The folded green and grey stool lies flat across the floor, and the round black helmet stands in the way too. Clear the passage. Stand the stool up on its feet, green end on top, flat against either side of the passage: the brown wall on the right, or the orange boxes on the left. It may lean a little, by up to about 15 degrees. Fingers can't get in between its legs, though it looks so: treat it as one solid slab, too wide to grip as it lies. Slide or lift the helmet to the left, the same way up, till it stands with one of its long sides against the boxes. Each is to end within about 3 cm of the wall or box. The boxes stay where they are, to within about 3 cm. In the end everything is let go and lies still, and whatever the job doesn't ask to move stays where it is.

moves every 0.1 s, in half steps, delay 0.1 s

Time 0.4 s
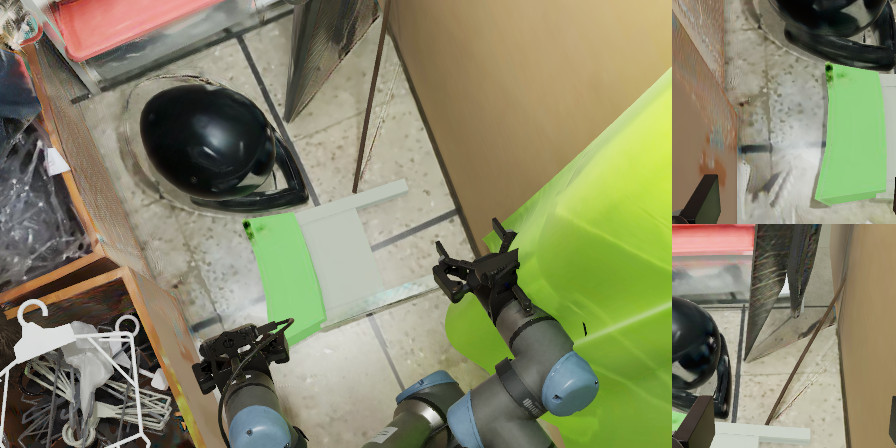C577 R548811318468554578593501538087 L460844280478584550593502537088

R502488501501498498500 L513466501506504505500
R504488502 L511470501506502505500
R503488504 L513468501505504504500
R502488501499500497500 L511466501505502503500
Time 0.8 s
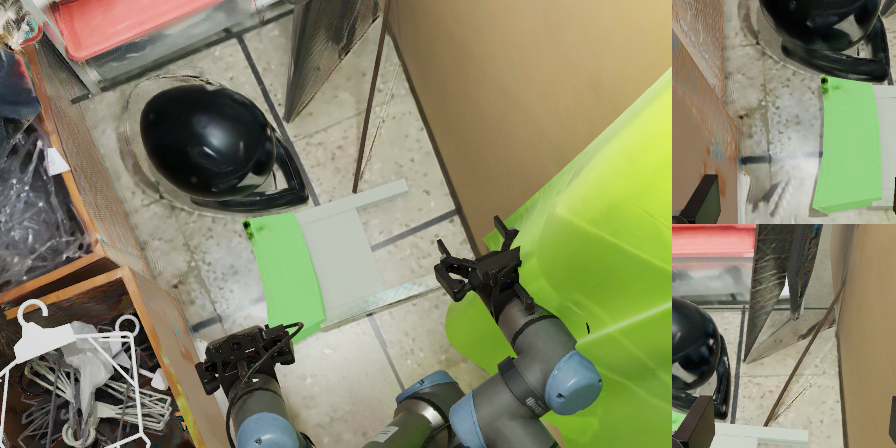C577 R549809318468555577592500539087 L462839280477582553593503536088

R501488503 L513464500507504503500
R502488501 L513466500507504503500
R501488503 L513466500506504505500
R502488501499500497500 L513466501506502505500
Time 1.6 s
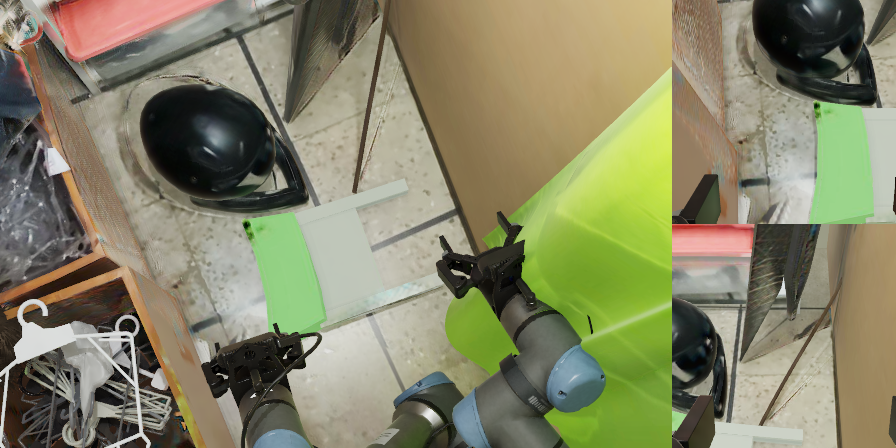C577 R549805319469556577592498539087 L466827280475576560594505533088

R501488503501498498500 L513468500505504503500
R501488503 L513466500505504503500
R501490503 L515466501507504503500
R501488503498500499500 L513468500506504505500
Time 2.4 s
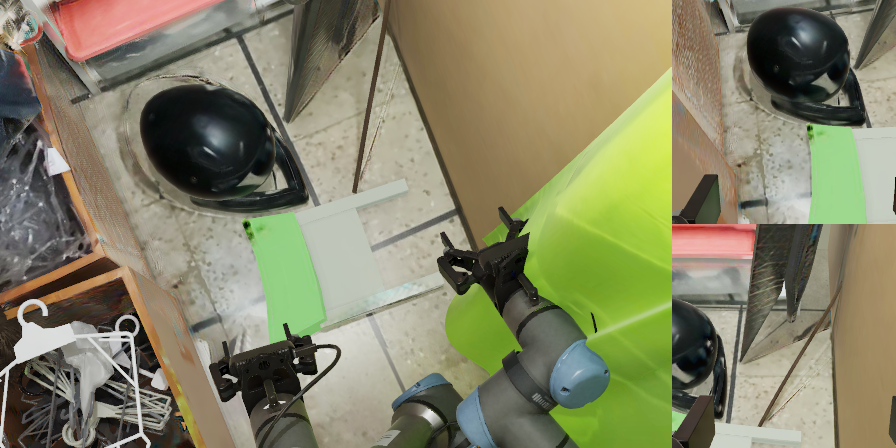C577 R549801320469557576592497539087 L470817280475571566595507529088

R499490502 L513466500507504503500
R499490502 L512468499505504503500
R501490503498498499500 L512468497505502503500
R499490502 L512466497505502503500
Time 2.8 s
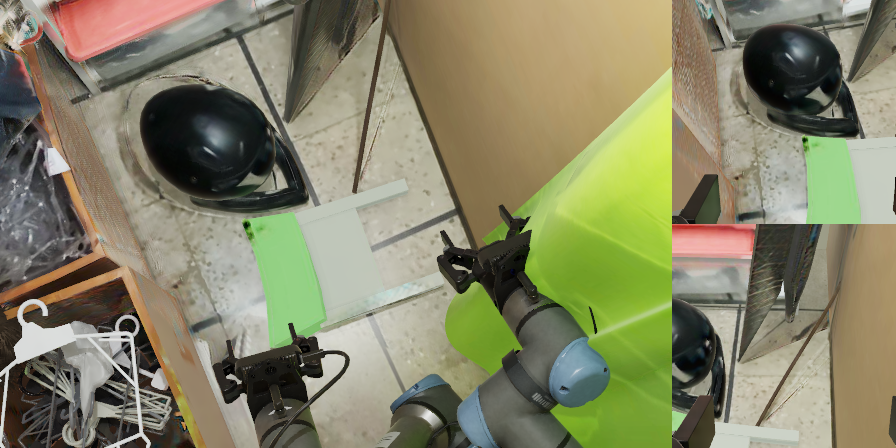C577 R549799320470557576592496540087 L472811280475568569596507527088

R501490503 L513468500505502503500
R499490502 L511470501505504503500
R498492504 L513470500505504503500
R498492504498498499500 L512470499505504503500
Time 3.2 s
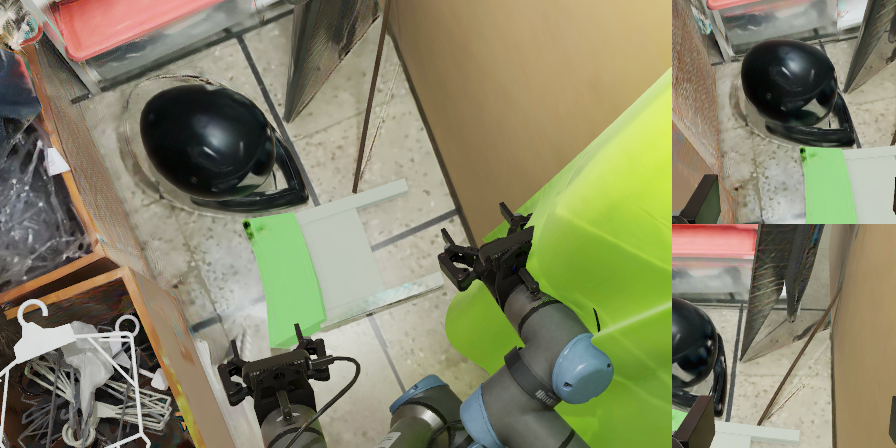C577 R549798320469558575591496540087 L474806279475566571596508526088

R498492504 L514464498507504503500
R499490502 L512466499507504503500
R499492502 L513466500505504503500
R498490504498500499500 L514466498505502503500
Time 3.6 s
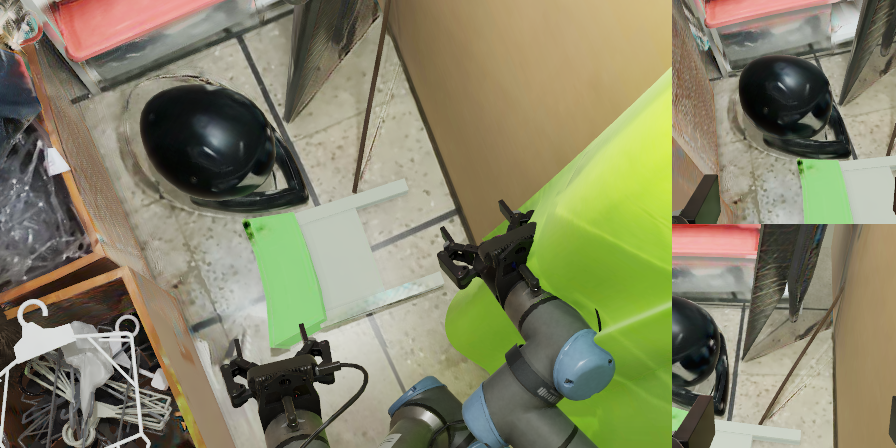C577 R548796321469558575591496541087 L476800279476562574597509524088

R498492504 L514466498505502503500
R498492504 L510472498505502503500
R501492503 L512470499505504503500
R498492504498500499500 L512468499505504503500
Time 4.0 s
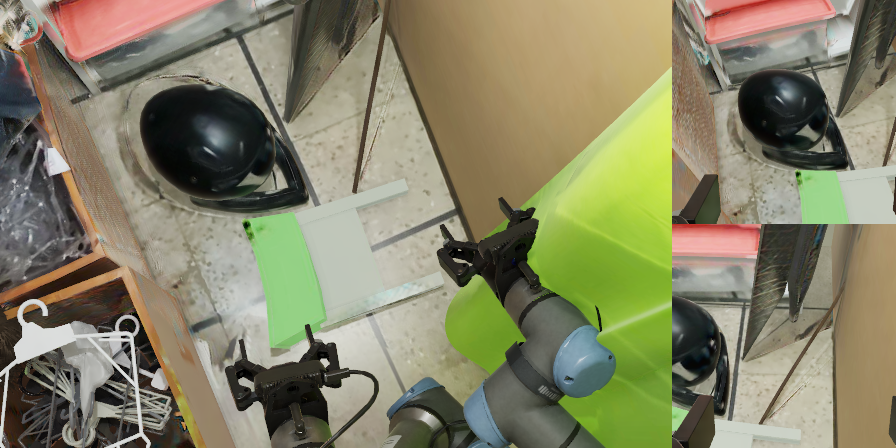C577 R548795321469559574591497541087 L479795279476560577597510523088

R498492504 L513466500505504503500
R496492503496500500500 L511466501505504503500
R499492502 L513468501505504503500
R498492504 L512468499505504503500
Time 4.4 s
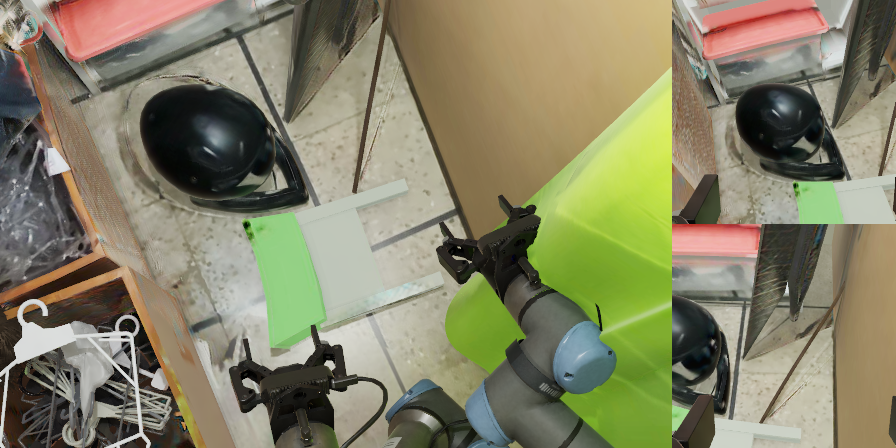C577 R548794322469560573591497541087 L481789278477557579597510521088

R498494504 L513468500505504503500
R498494504 L510470498505502503500
R497494501498500499500 L511472501505502503500
R496494503 L509470500506502501500
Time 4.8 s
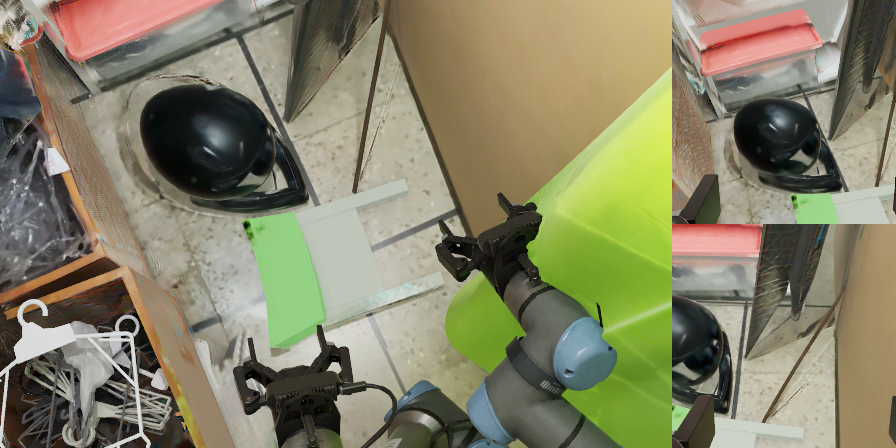C577 R547793322469561573591498541087 L483784278477554581597511520088

R496492503496500500500 L513468501506504501500
R498492504 L513466500506504501500
R498492504 L512468499505504503500
R496494503 L512466499505502503500
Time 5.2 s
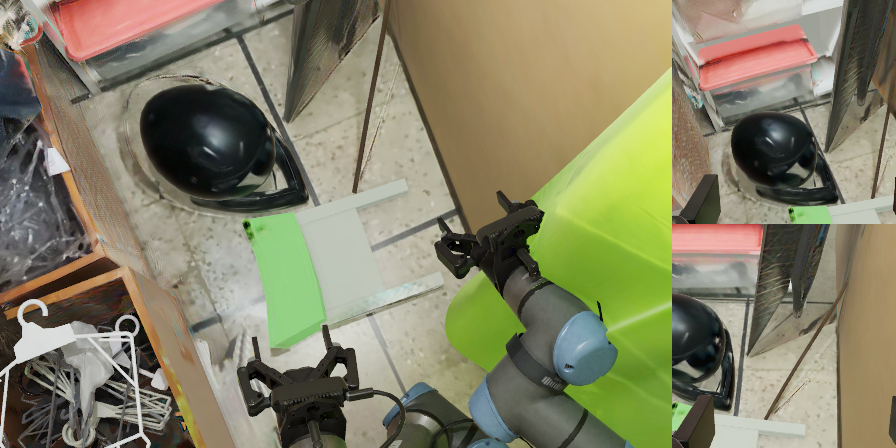C577 R547792322469562572591498541087 L485778278479550584598511518088

R496492505498500499500 L511466501505504503500
R496494503 L510472502
R496494503 L508472502504502502500
R495494502498500499500 L511474501504502500500
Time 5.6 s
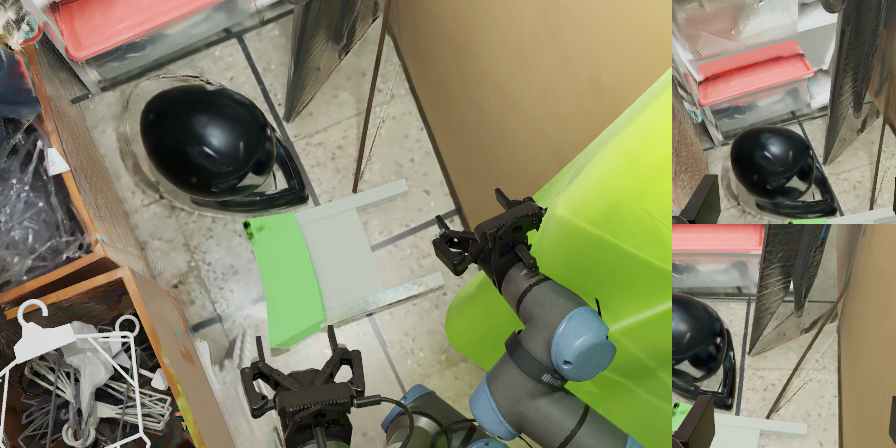C577 R546791323469563571591499541087 L487773278479548585598512517088

R495492502 L511468501506504501500
R495492502 L512468499506504501500
R496492503497500501500 L510464498505504503500
R494492504 L511466501505502503500
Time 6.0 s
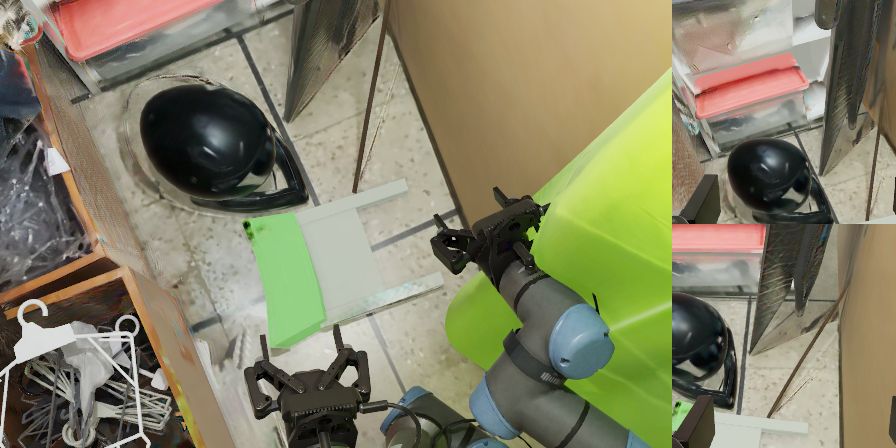C577 R545789323469564570591499541087 L488767278481545587598512515088

R494492504 L511466501505504503500
R495494502 L511470501
R495492502498502499500 L509470500504504500500
R495492502 L511470501506502501500
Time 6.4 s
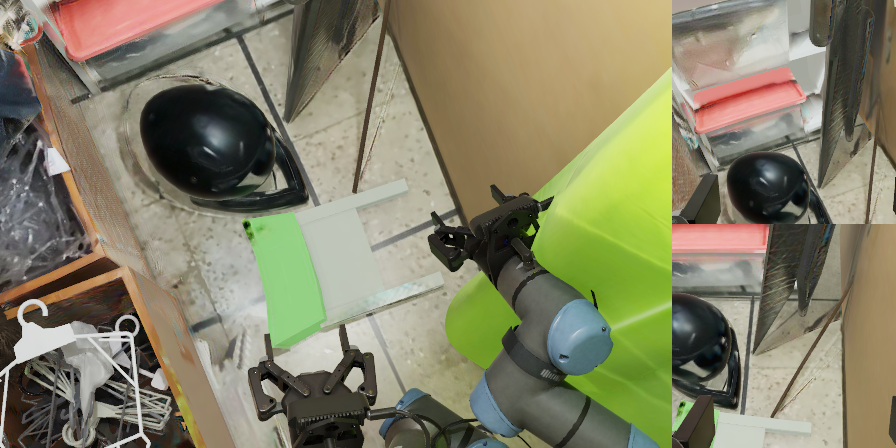C577 R544788324468564570591500541087 L490762277482542589598513514088

R492490503 L511468501506502501500
R495490502 L512466499506502501500
R492490503498500499500 L511466501506504501500
R493490501 L513468500506504501500
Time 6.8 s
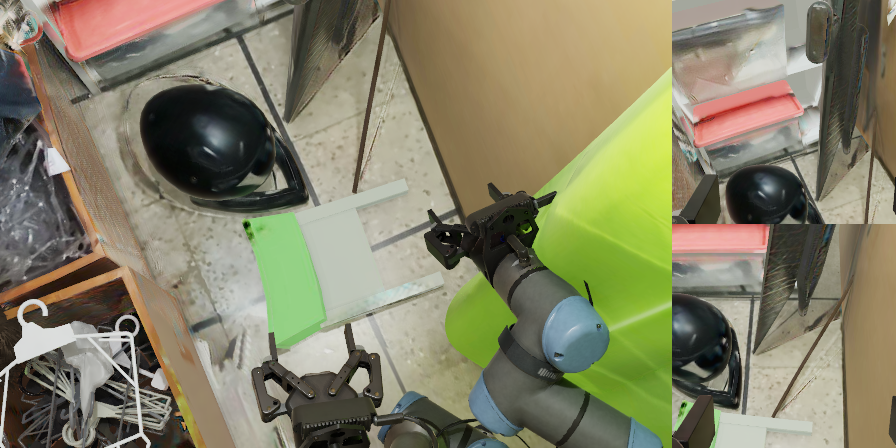C577 R543787324469565569591500541087 L492756277483538591598513513088

R492490503 L511466501505504503500
R495492502 L509474500
R495492502 L506474501504502502500
R493490501 L508474502504502500500
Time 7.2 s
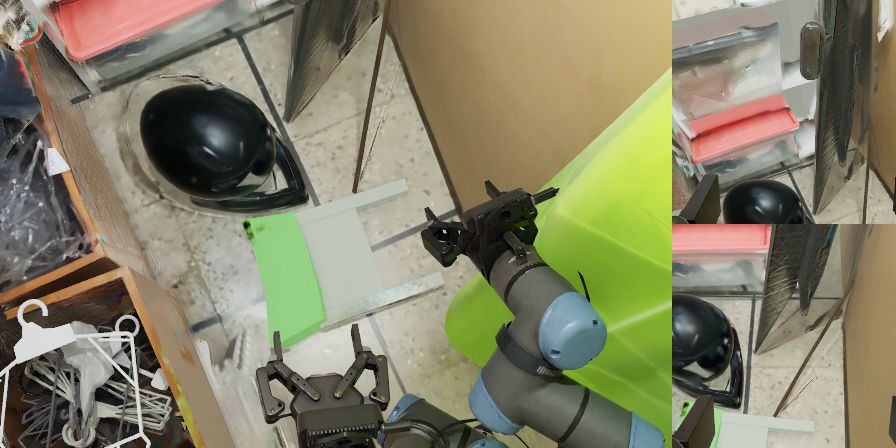C577 R542785324469566569591500541087 L494751277485535592598514511088

R491488500498500499500 L511468501506504501500
R491488500 L513468501506504501500
R491488500 L511466501506504501500
R491488500 L511466501506502501500
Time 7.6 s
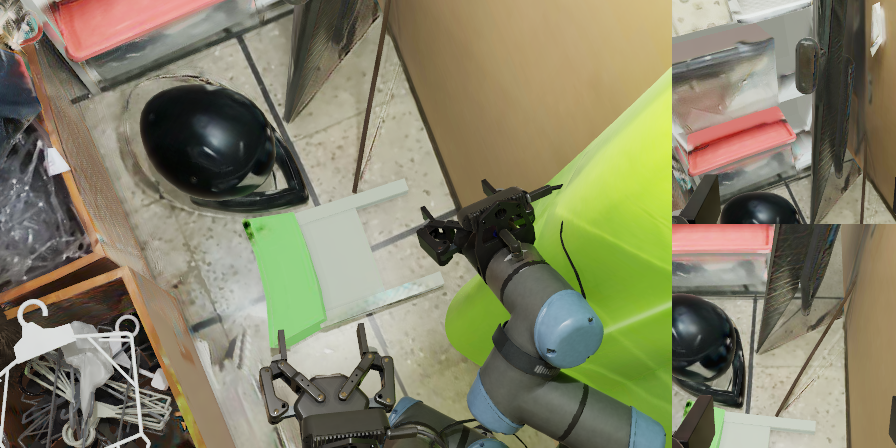C577 R540783324470566568591500541087 L496746277486532594599514510088

R490488502 L511466501506504501500
R493490501500502500500 L511472501
R491490500 L509472500504504500500
R491488500 L509472500504502500500
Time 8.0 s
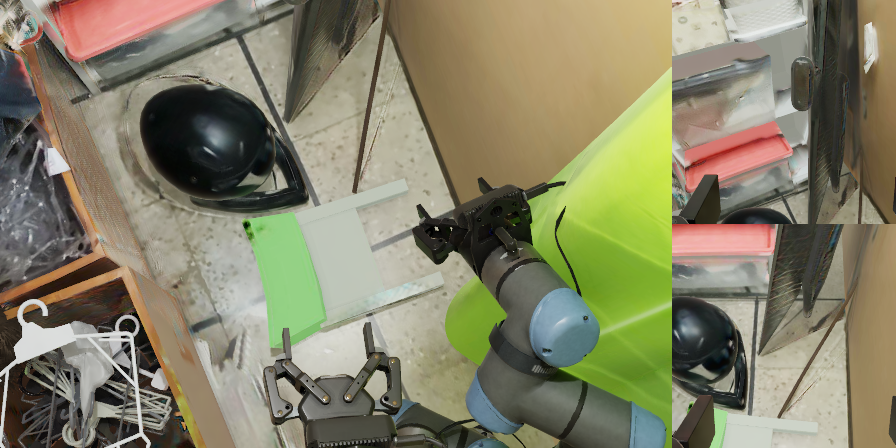C577 R539782324470566568592500540087 L497740277488529595599514508088

R488486501 L511468501506502501500
R490486502 L511466501506502501500
R489488499 L512466499506504501500
R489488499 L512468499506504501500
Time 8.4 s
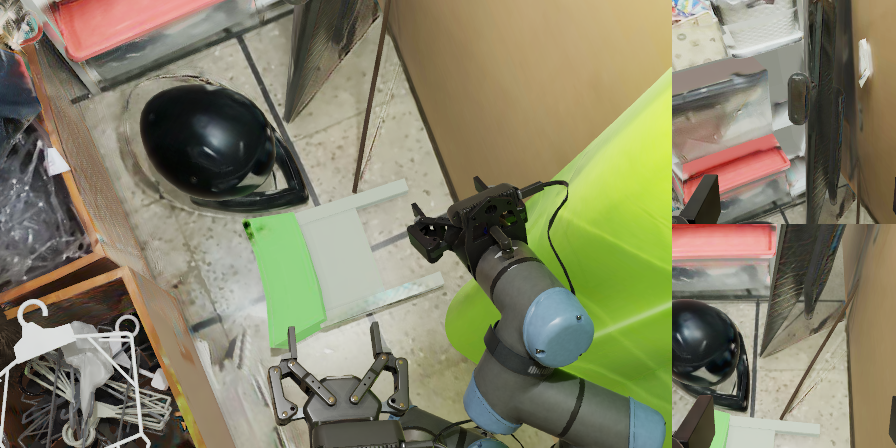C577 R537779324470566568592500540087 L499734277489525596599514507088

R489488499500502500500 L512468499506504501500
R490486502 L511468501506504501500
R490488502 L510466498506504501500
R490486502 L512468499506502501500
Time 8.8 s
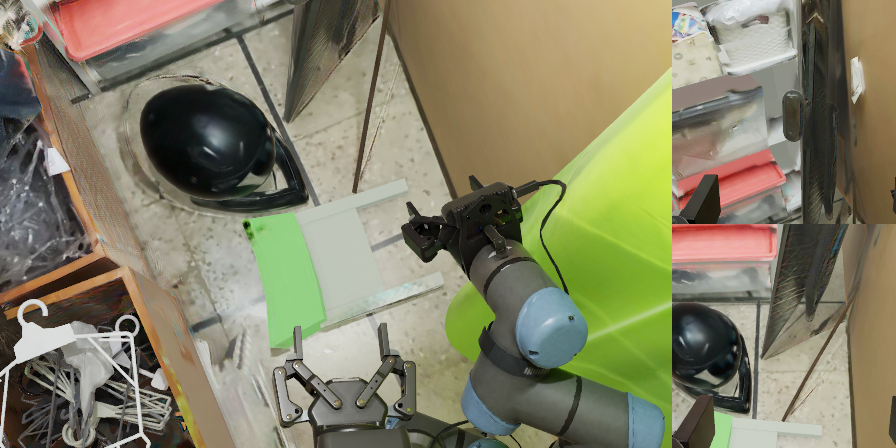C577 R535777324470567569592500539087 L501729276492522597599514505088

R488488501 L512468499506502501500
R488486501 L512468499506504501500
R488488501500502500500 L510466498506504501500
R490486502 L512468499506504501500
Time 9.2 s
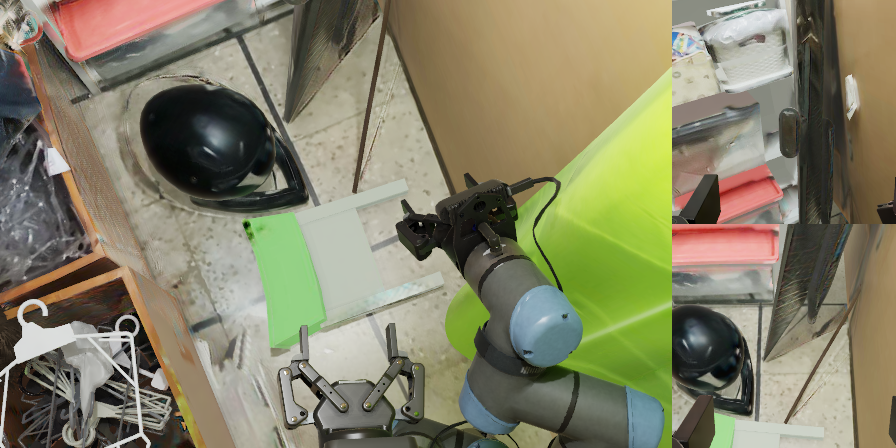C577 R533775324471567569592500539087 L503723276493518598599515504088

R490488502 L512468497506502501500
R490490502 L510472498504502500500
R490490502 L511470496504504500500
R489488504500502500500 L511472496505504498500
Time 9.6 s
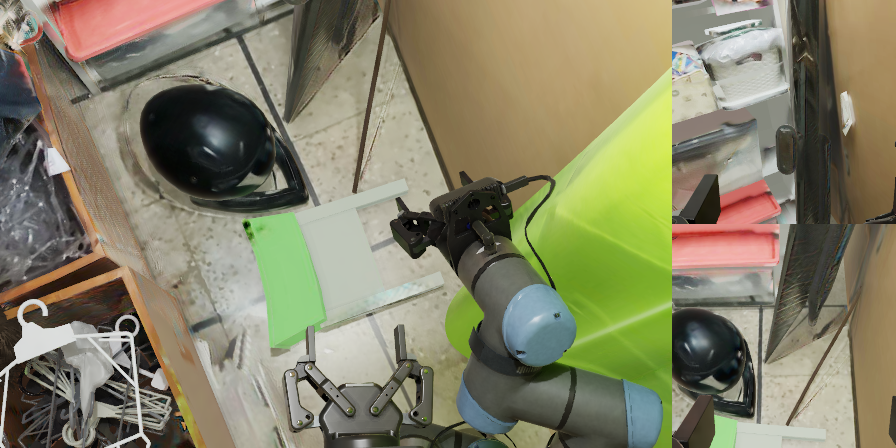C577 R531773325471567569592500538087 L505718275495514599599515503088

R489488504 L511468494507504499500
R487490505499502502500 L512470497507504499500
R489490504 L512468497506504501500
R487488505 L513468495506504501500
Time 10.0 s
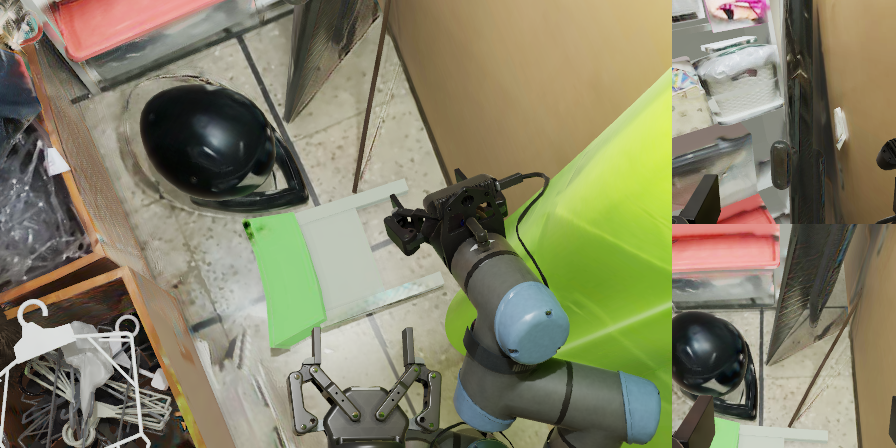C577 R529772325471567569593501538087 L507712274497510599599514501088

R489488504502502501500 L513468495506502501500
R489490504 L511472496506502501500
R491494505 L515474496506504501500
R488496507497502501500 L516474494504506500500
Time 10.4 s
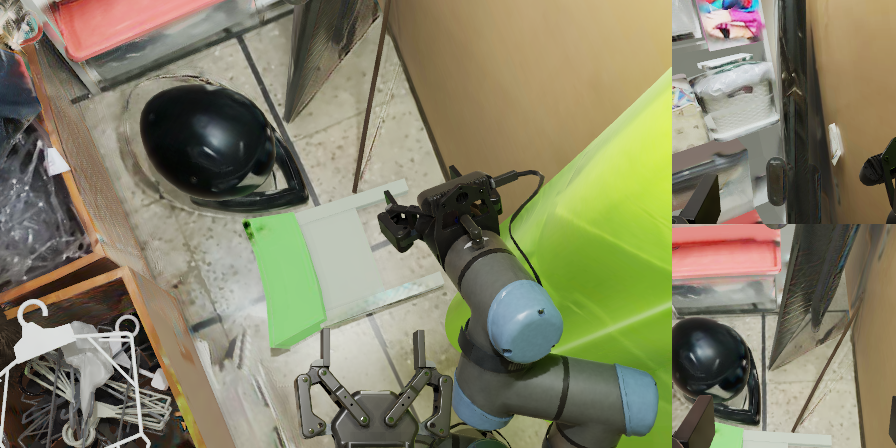C577 R527770326471566569593501537087 L509707274499507600599515500088

R485496508 L520474494504508500500
R485496508 L522474495505508498500
R488498507499502502500 L522474495507508499500
R488496507 L523472493507506499500
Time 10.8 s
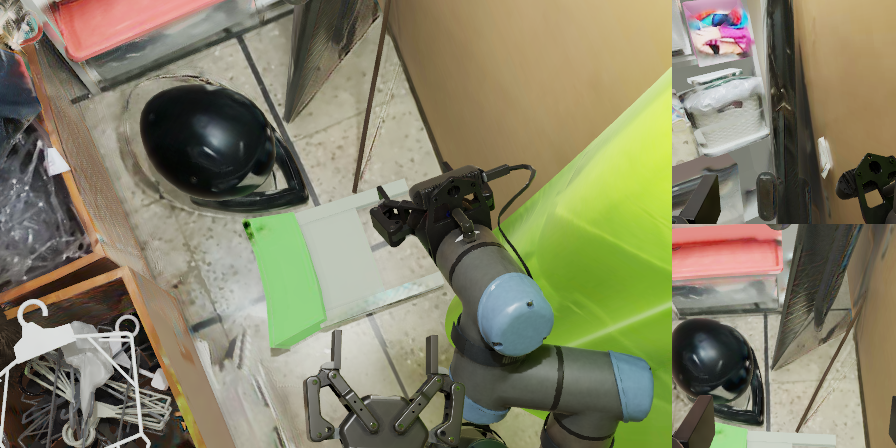C577 R525770327472567569593502536087 L513702272503503600599515496088

R488496507 L521472492504506500500
R490496507499502502500 L515480496
R488506507 L519492502500508500500
R487514509496502503500 L527504508497510501500
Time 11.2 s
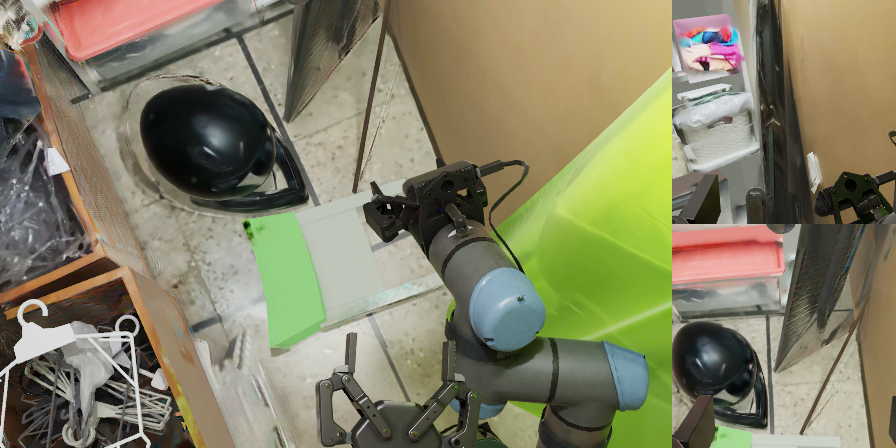C577 R523769328472567569594504535087 L516698271507501600599515493088

R482522511496502500500 L533506509497512501500
R484522510495502502500 L532508511497510501500
R483522512496502500500 L531506510497510501500
R485522513495502502500 L534506512495512502500
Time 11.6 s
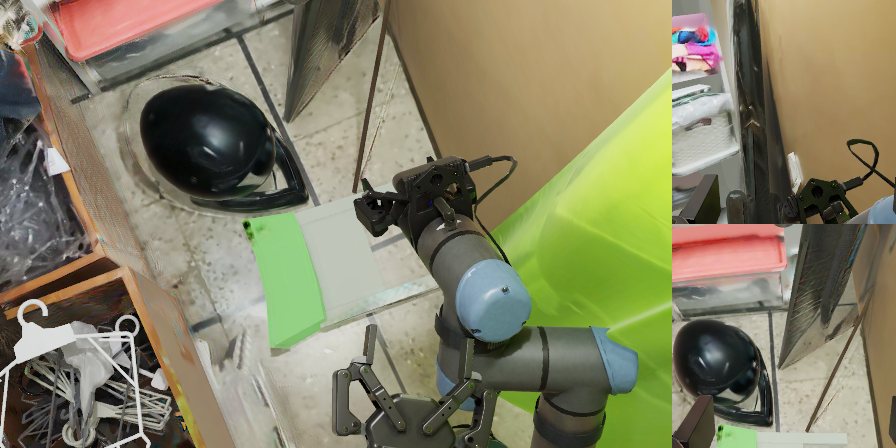C577 R520773330472568567594505533087 L521699273513502599598515487088

R483520512 L534506512495512502500
R487518509495502502500 L527504508497508501500
R489522508 L522508506497506501500
R489524508496502500500 L519510507496506500500
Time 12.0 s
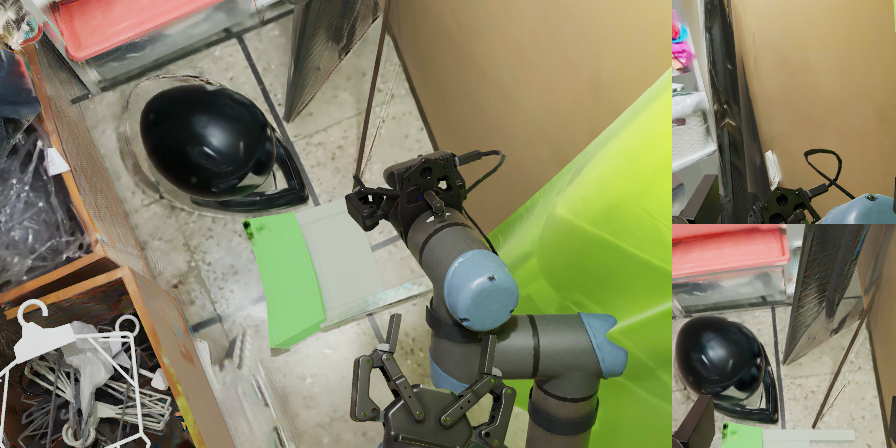C577 R517776332472570566594507532087 L527700274519504598597515480088

R489530510496500500500 L522512506495508502500
R489528510494502499500 L524510505496508500500
R490530513493502501500 L522510504496506503500
R488530512494502499500 L524512505496506500500
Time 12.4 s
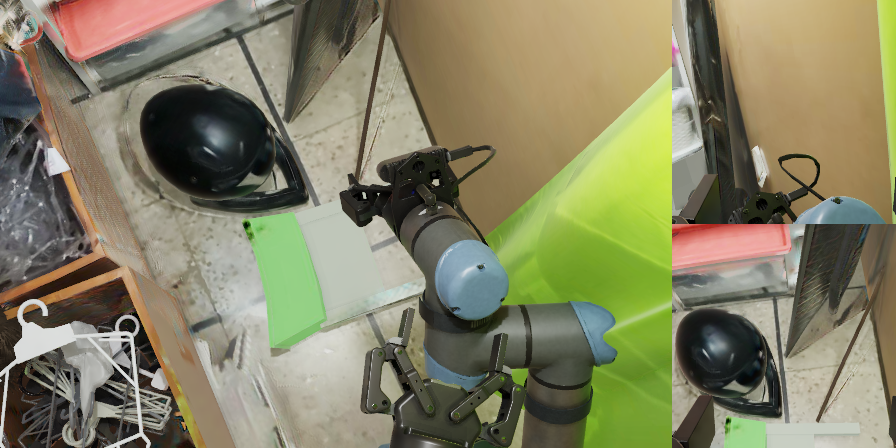C577 R515781333473572563595508531087 L530702275523507597596516476088

R488532512495500502500 L522512506495506502500
R489530510496500500500 L522510506496508500500
R489530508496502500500 L520508505497506501500
R489528508494502499500 L518508500497506501500
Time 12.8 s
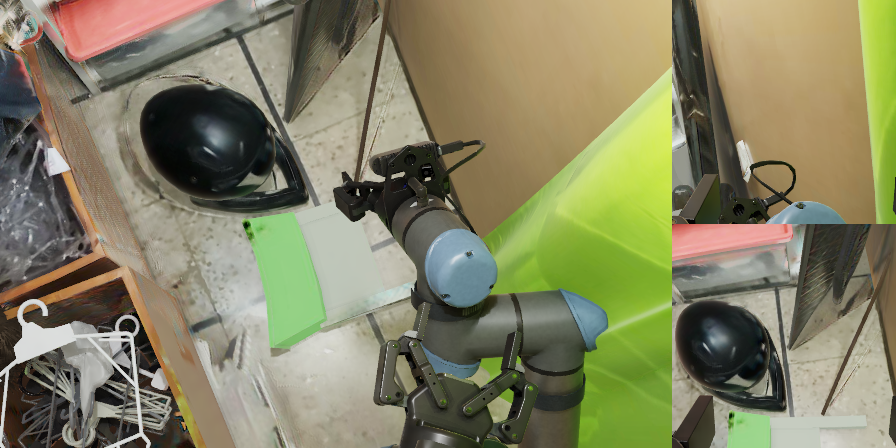C577 R513786335473574561595510531087 L534704276527510596595515472088

R489532508494502499500 L518508500
R490532511494502499500 L515510501496506503500
R489532508494502499500 L517506501497506501500
R491532509494502499500 L515506501497506501500
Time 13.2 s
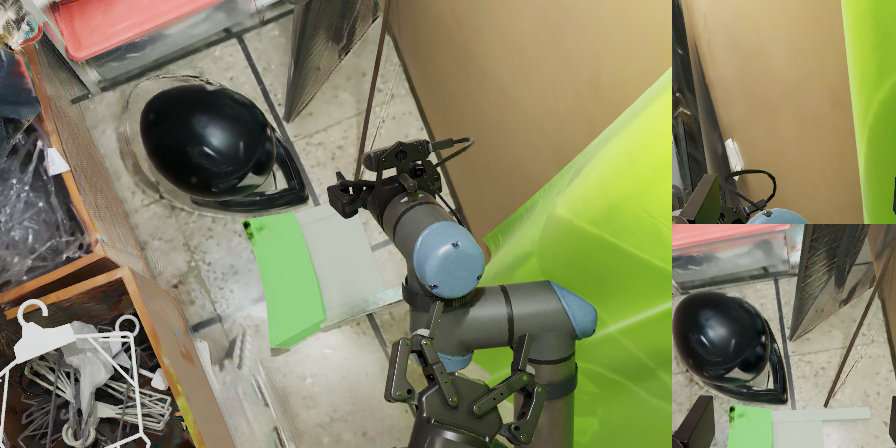C577 R511792337474577559595510529087 L537705276530512595594516469088

R489532508 L517506497497504501500
R492528507496500500500 L513508500
R492526507496500500500 L513506500497504501500
R492528507494502499500 L512504497497504501500
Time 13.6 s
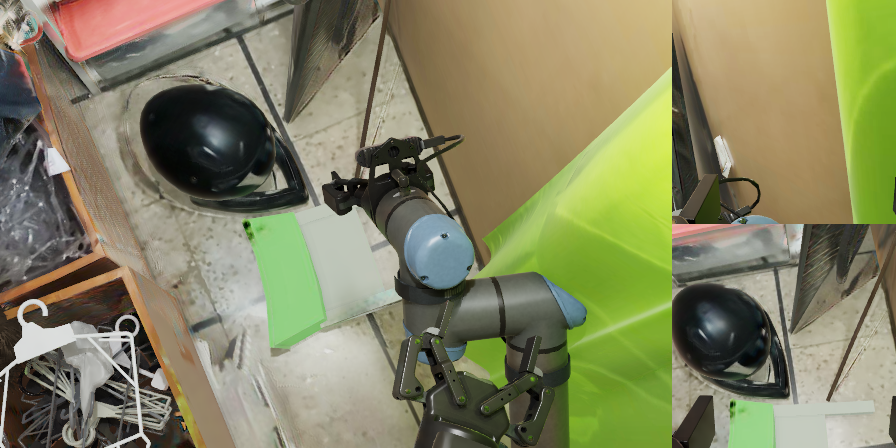C577 R510797338474578556595511528087 L540706276532514594593516466088

R490532507494502499500 L515506496497506501500
R490534507494502499500 L514506498497506501500
R490532507 L514506498497506501500
R490534507494502499500 L515506496
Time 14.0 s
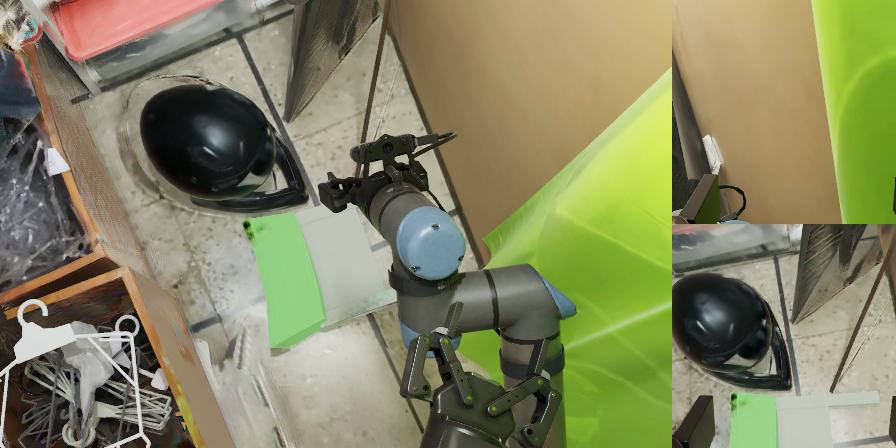C577 R508802339475581554596512527087 L542707275535515592591516463088

R490532507 L515506496497504501500
R490530507494502499500 L514506498
R491530505 L514506498497506501500
R489530504495502497500 L515506496
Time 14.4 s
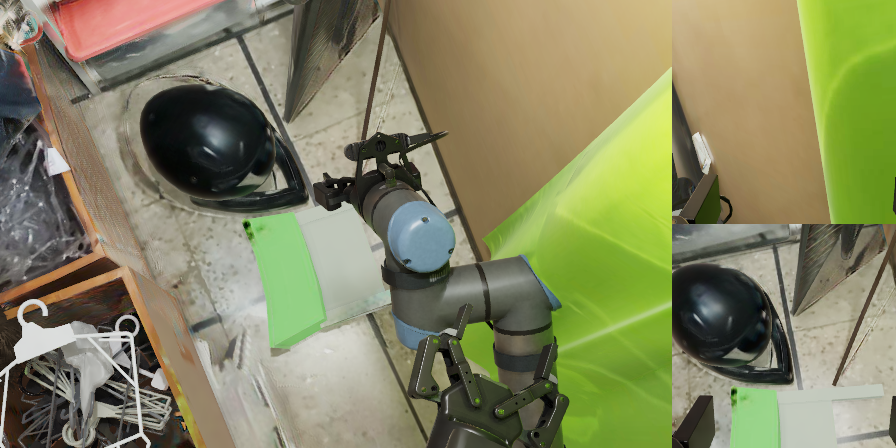C577 R507808340476582551596512526087 L545708275537517591590516460088

R490532502495502497500 L516506494497506501500
R488530503495502497500 L514506493497504501500
R490532502496502500500 L513506495496506503500
R489534504495502497500 L515506496497506501500
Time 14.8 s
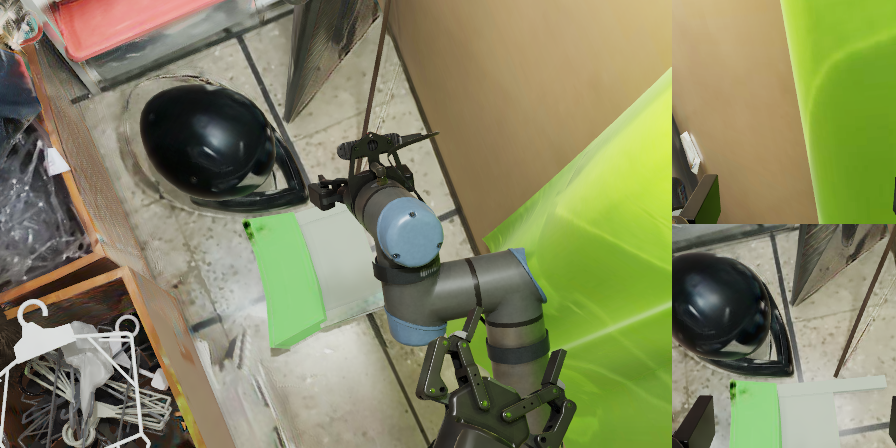C577 R505813340477584549596512524087 L547709274540518590589516457088

R489534504 L516504494497506501500
R489528504495500497500 L513506495
R488528501 L514504493497504501500
R489528499494500499500 L514506493
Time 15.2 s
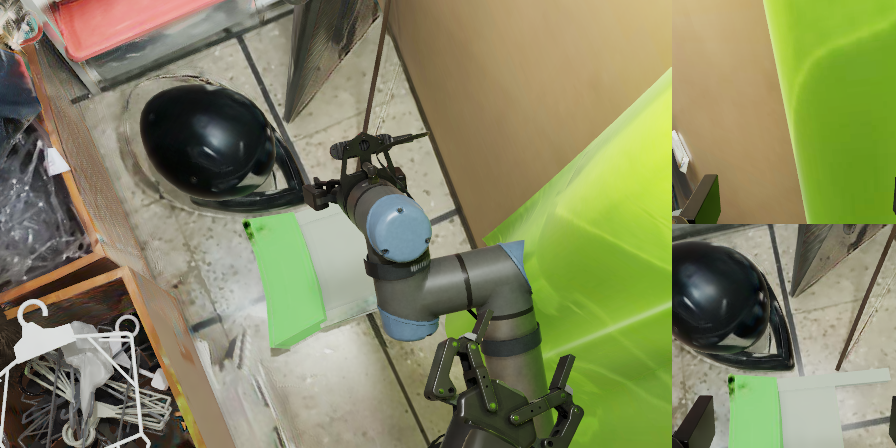C577 R503819341479586547597511523087 L550710273542520588588516455088

R486532498 L514504493497506501500
R487532499495502497500 L514506493
R487534499 L512504493497506501500
R489530499495502497500 L515506492
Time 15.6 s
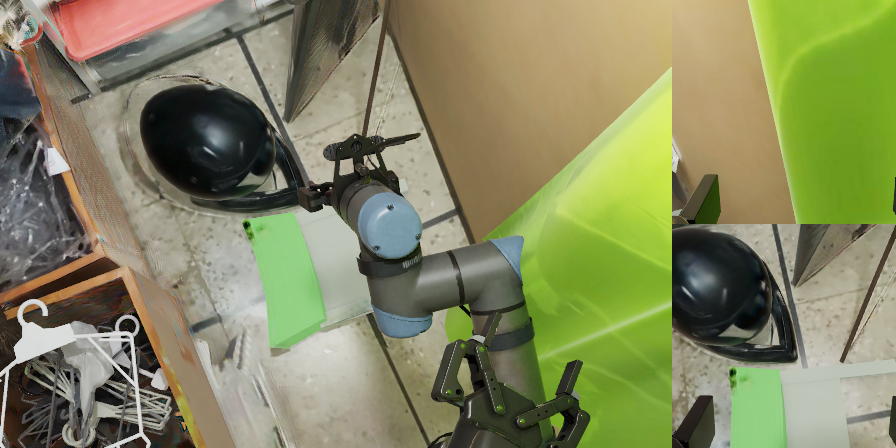C577 R501824341479587544597511522087 L552711271545521587586516452088

R489532499 L514506493497506501500
R487530500495500497500 L514504493
R487532499 L513506495496506503500
R486530498495500497500 L512504493
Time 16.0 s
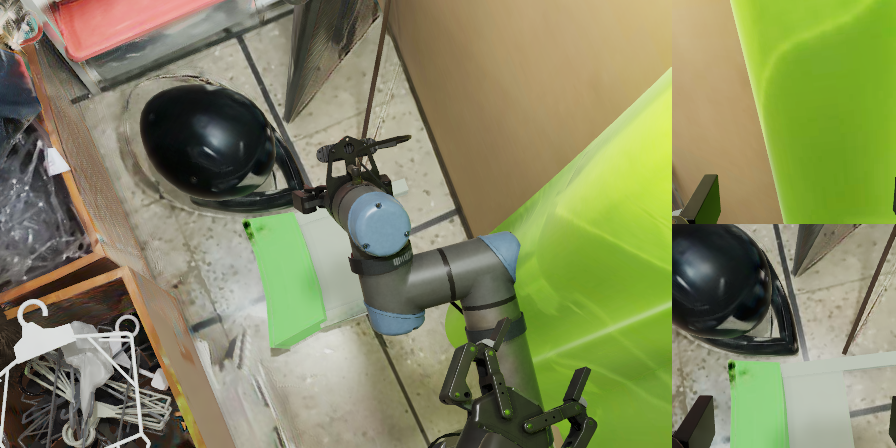C577 R499830340481589542597511522087 L554712270547522585585516449088

R486530496 L512504493499504502500
R486530496495502497500 L513504491499504502500
R489532495 L512506493497506501500
R486532496495500497500 L513504491497506501500
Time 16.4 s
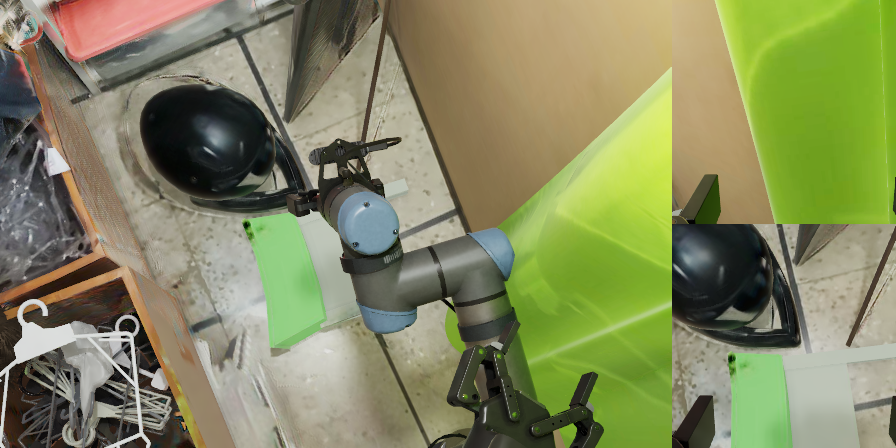C577 R497835340482590539597510521087 L556713269549524584583516447088

R486532496495500497500 L512506493
R488524497 L510504493499502502500
R491526496 L510506493497504501500
R494530495497502496500 L511502492
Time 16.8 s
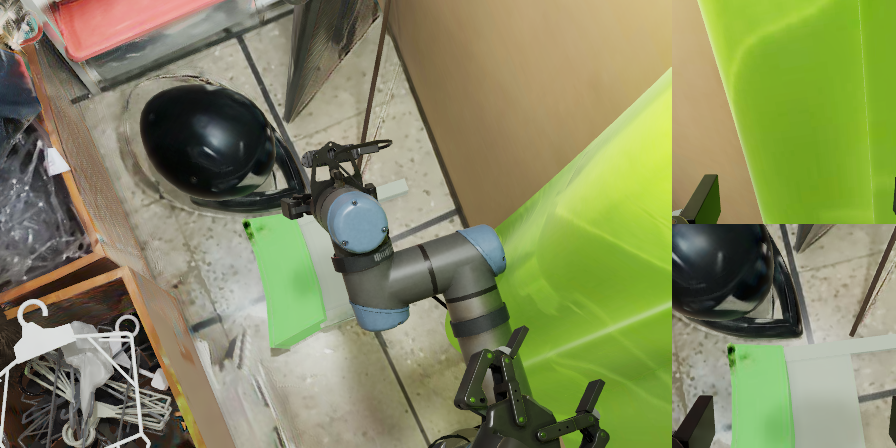C577 R495840339483591537597510521087 L558714267551525583582516445088

R492532494 L512504493497506501500
R492532494495502496500 L513504491
R492534494 L512506493497504501500
R492534494495502497500 L512506493497504501500
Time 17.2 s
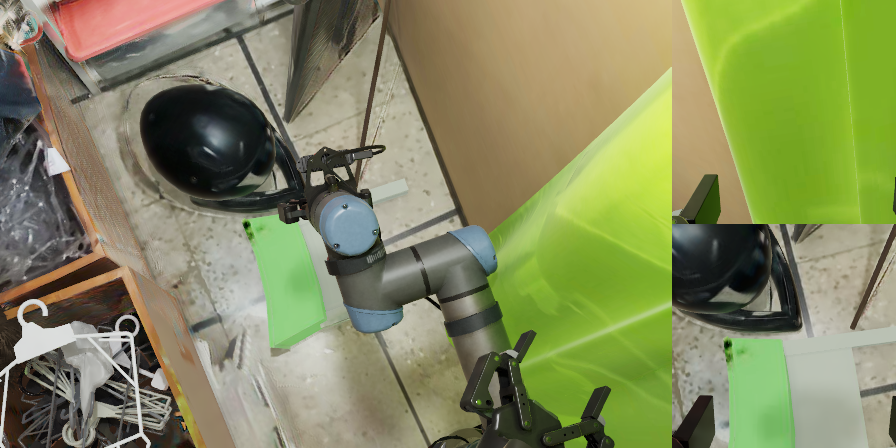C577 R493846338485592535598508519087 L560714266553526581580516442088

R492534494 L511506494
R491526496495502497500 L512504493499504502500
R495530496 L511504494499504502500
R498530495495502496500 L510506493
